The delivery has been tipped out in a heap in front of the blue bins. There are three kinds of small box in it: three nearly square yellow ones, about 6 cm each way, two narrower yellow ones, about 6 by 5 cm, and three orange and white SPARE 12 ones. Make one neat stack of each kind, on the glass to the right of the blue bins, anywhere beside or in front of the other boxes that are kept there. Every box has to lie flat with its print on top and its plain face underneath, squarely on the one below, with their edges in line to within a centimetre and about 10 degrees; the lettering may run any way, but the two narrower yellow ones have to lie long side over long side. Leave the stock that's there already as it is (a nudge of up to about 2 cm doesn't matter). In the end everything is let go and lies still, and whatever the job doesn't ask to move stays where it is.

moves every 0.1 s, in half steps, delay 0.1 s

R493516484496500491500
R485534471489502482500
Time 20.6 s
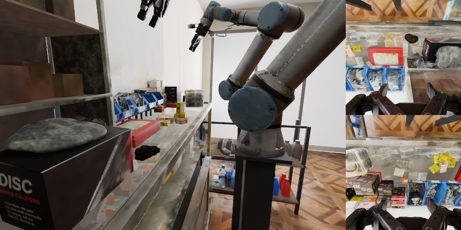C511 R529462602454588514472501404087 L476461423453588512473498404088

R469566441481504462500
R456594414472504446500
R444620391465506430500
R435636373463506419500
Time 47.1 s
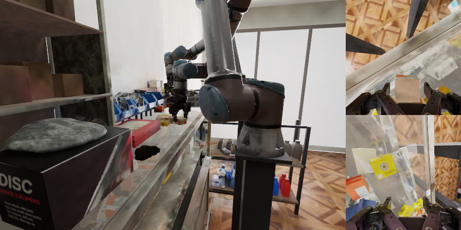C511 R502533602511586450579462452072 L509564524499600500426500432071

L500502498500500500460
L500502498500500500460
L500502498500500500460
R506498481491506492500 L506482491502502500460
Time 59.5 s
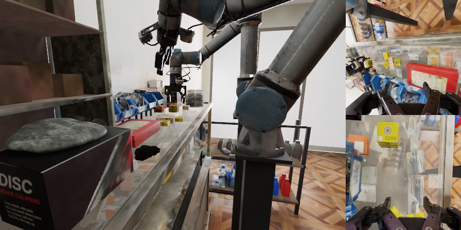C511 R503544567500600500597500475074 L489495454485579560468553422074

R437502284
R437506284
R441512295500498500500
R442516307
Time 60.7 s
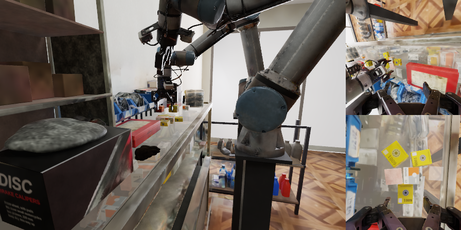C511 R488548517500600500597500477074 L489495454485579560468553422074

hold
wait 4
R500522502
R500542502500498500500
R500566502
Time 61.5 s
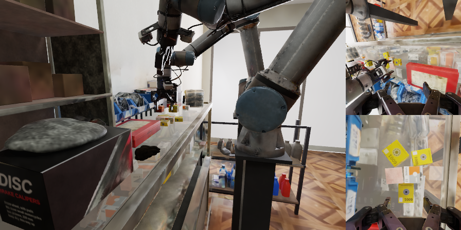C511 R487549517500600500597500477074 L489495454485579560468553422074

R500584502
R502580502
R502572500
R502558500
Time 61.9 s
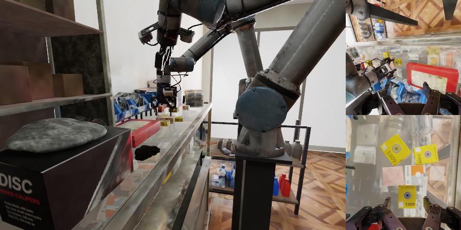C511 R487558517500600500598500478074 L489495454485579560468553422074

R502548500
R502538500
R502532500
R502522500500500500460
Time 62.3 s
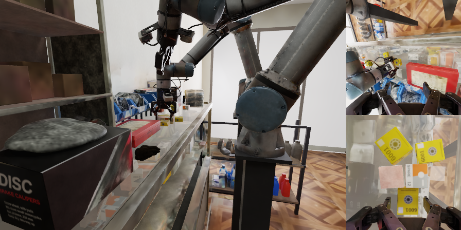C511 R487564517500600500598500478074 L489495454485579560468553422074

R502514500500500500460
R502508500500500500460
R502504500
R502504500500500500460
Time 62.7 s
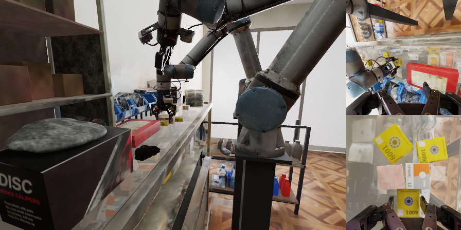C511 R487565517500600500598500478046 L489495454485579560468553422074

R502502500500500500460
R504502501500500500460
R504502501500500500460
R504502501500500500460
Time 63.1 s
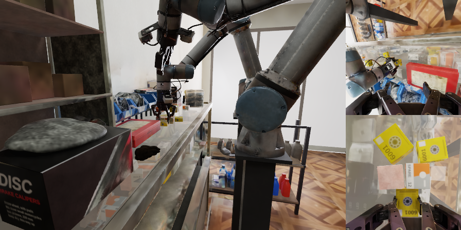C511 R487565517499600500598501478043 L489495454485579560468553422074

R504502501
R504502501
R504502501
R508482491
R514462480
R536432503
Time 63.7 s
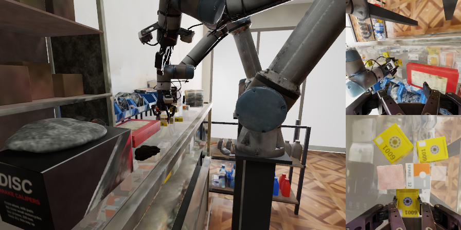C511 R487565517499600500598501478043 L489495454485579560468553422074

R553406529
R572410581500502500490
R585422629
R592442665
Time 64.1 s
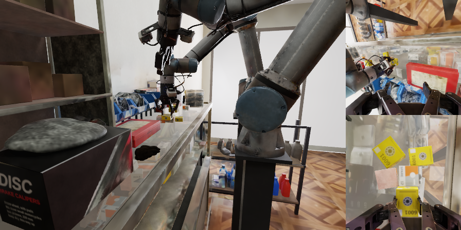C511 R493556520500600500597500478043 L489495454485579560468553422074

R594456686500504500490
R593470698
R595478702
R594486706500504500490
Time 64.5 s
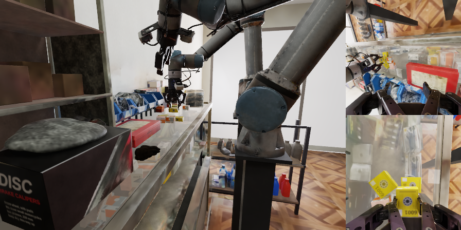C511 R503550541500600500597500476043 L489495454485579560468553422074

R592492708
R592498708
R590502707500504498490
R589508709
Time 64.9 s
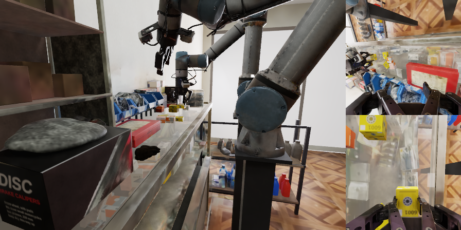C511 R515549570500600500597500475043 L489495454485579560468553422074

R589512709
R585518698
R579524687500502500490
R564530651
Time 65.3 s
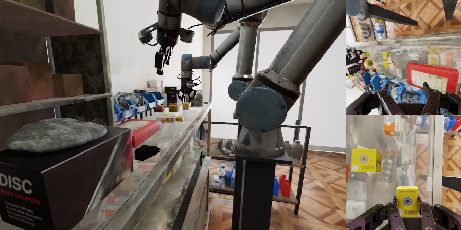C511 R525550594500600500596500474043 L489495454485579560468553422074

R552536620
R534530578
R521522547
R512512523
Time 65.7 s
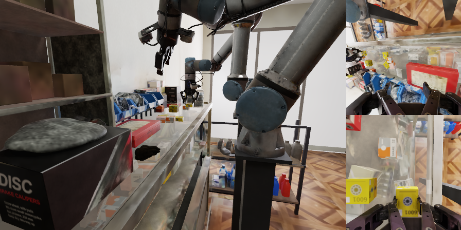C511 R531554607500600500596500473043 L489495454485579560468553422074

R506506511
R503502505
hold
hold
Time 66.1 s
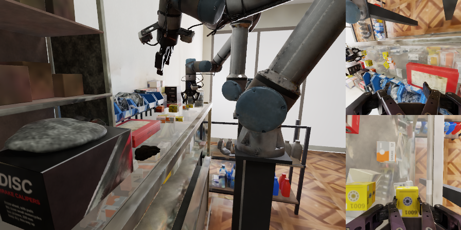C511 R532555609500600500596500473043 L489495454485579560468553422074

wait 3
R500520500500502500490
R500538500500504500490
R500548500
R500550500
R500544500
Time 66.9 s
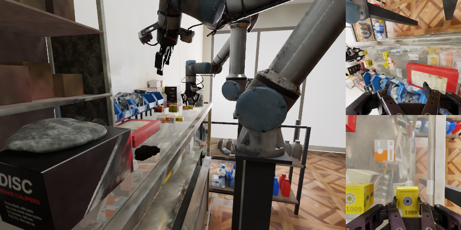C511 R532558610500600500596500472043 L489495454485579560468553422074

R500538500
R500526500500502500525
R500518500500500500525
R500510500500500500525
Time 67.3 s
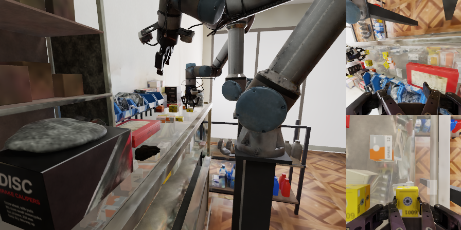C511 R532563610500600500596500472043 L489495454485579560468553422074

R500506500500500500525
R500502500500500500523
R500502500500500500505
hold
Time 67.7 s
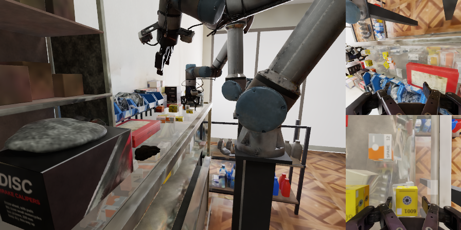C511 R532564610500600500596500472068 L489495454485579560468553422074

hold
R500478500
R500458500
R492440480500522500506
R483430460502542500506
R471432419502568500506
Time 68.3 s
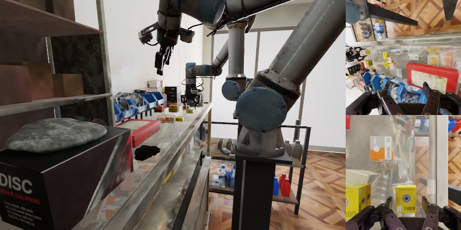C511 R531559608500600499595499467068 L489495454485579560468553422074

R461438386502584500506
R453446358502594500500
R448452341500600500500
R445458332500600500500
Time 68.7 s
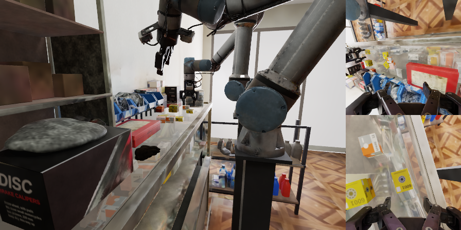C511 R526552594500600500577500437074 L489495454485579560468553422074

R445462326500600502500
R443466324500600502500
R443470322502600500500
R443476322502602500500
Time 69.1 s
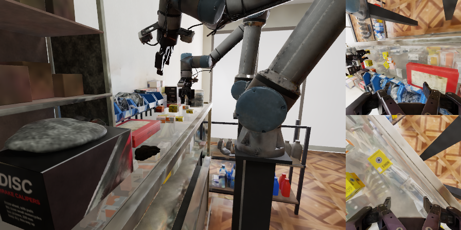C511 R520549576500600500549500413074 L489495454485579560468553422074

R443482324500602500500
R450490339500598500500
R453498354500594500500
R465508389500578500500
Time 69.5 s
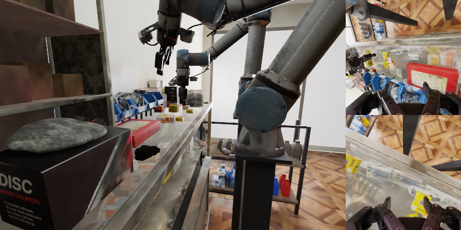C511 R513546553500600500504500400074 L489495454485579560468553422074

R475514418500566500500
R483514450500544500500
R489510471500528500500
R495504485500514500500
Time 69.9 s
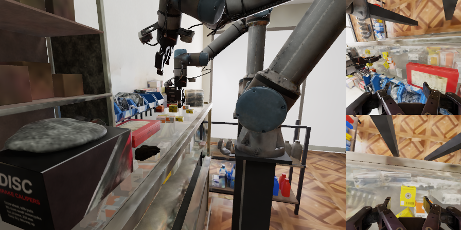C511 R510548545500600500481500402074 L489495454485579560468553422074

R495502493500508500500
R497500495
hold
hold
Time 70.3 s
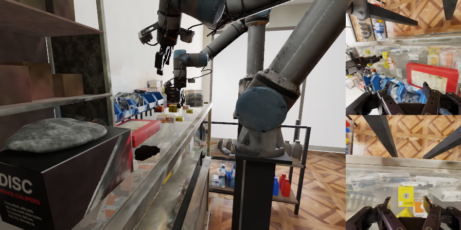C511 R510548543500600500476500403074 L489495454485579560468553422074

hold
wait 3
R498520502
R493540503500498502500
R491564502
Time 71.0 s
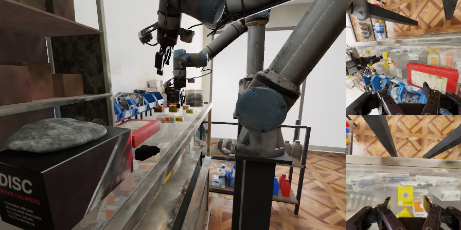C511 R509549543500600500476500403074 L489495454485579560468553422074

R493582503
R496580501
R500572502
R502558500
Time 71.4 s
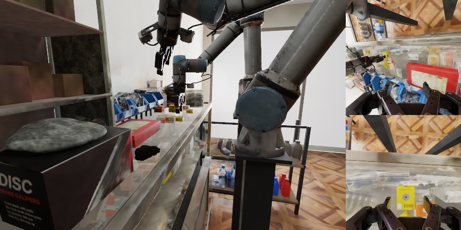C511 R508557543499600500476500403074 L489495454485579560468553422074

R502546500
R502536500
R502532500
R502522500500500498460
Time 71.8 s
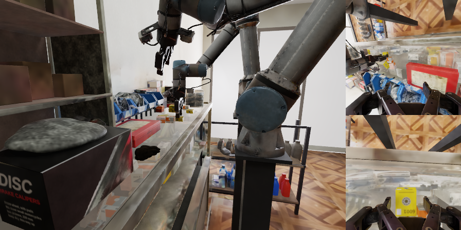C511 R508563543499600500476500403074 L489495454485579560468553422074

R502514500500500498460
R502508500500500498460
R502504500
R502502502500500500460
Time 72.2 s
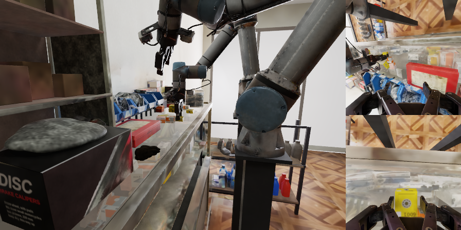C511 R508565543500600500476500403053 L489495454485579560468553422074

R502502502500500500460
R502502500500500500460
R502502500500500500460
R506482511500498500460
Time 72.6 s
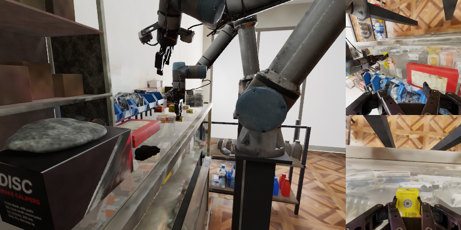C511 R508565543500600500476500403043 L489495454485579560468553422074

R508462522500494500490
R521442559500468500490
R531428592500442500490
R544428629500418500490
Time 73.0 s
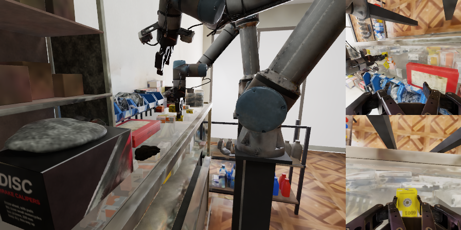C511 R509560547500600500483500401039 L489495454485579560468553422074

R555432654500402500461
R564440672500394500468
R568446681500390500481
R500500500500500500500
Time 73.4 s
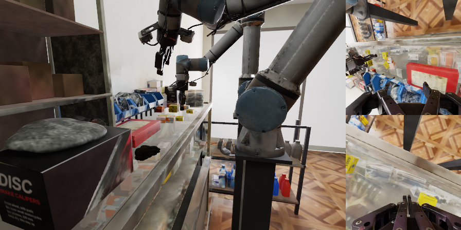C511 R516552566500600500524500403001 L489495454485579560468553422074

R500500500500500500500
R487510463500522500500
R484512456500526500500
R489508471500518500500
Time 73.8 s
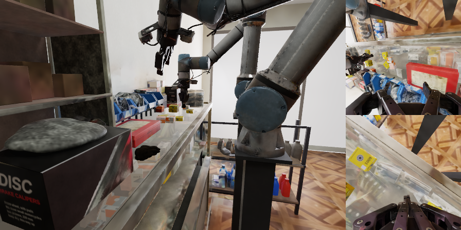C511 R517552569500600500530500405000 L489495454485579560468553422074

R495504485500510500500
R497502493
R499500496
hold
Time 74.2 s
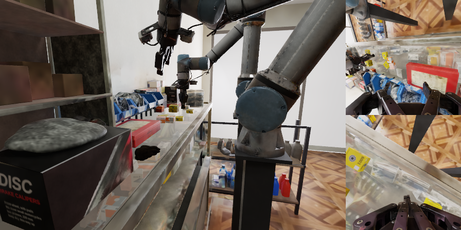C511 R516552566500600500524500403000 L489495454485579560468553422074

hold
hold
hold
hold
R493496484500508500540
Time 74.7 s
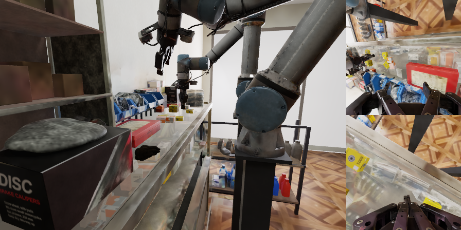C511 R516552566500600500524500403000 L489495454485579560468553422074

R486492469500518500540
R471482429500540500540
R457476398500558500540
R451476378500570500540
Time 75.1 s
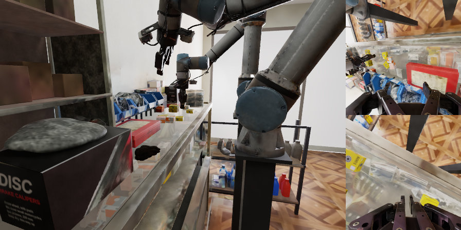C511 R513551561499600500514500401028 L489495454485579560468553422074

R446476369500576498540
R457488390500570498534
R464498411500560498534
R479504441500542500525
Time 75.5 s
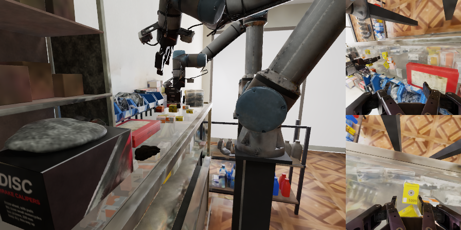C511 R508548548500600500487500401056 L489495454485579560468553422074

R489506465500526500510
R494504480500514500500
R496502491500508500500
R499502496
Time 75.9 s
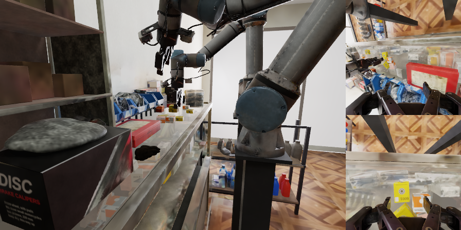C511 R506549543500600500474500404074 L489495454485579560468553422074

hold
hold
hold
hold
